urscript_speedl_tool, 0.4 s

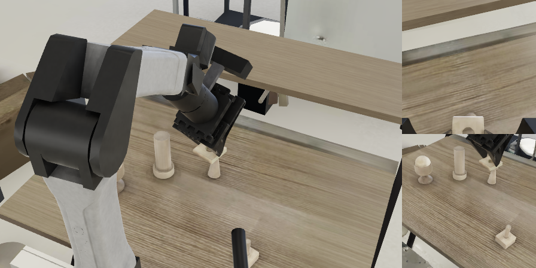R 12 616 695, 38 80 46, 76 1 -64, 42. Camera 696, 0 65 76, 100 0 0

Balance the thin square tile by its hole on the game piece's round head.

speedl(in_tool([0.000, 0.000, 0.000, 0.00, -0.01, 0.00]), a=5)
rq_move(255)
